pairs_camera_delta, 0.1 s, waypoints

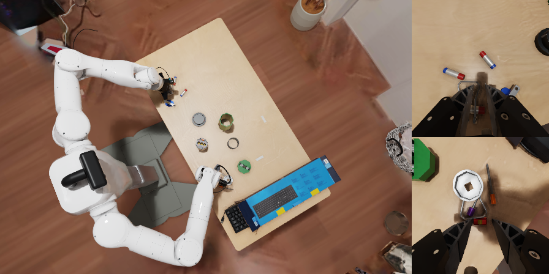R 44 223 1369, 16 21 97, -41 91 -13, 40. L -194 -259 1426, 33 6 94, 23 96 -14, 21. Camera 1407, 0 -14 -99

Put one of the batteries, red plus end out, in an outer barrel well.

R: position x=-1 y=+3 z=+7 rotation rx=-0.2 ry=+0.2 rz=-1.1 grip=-2 | L: position x=+1 y=+1 z=+7 rotation rx=+0.3 ry=+0.2 rz=+0.8 grip=-1
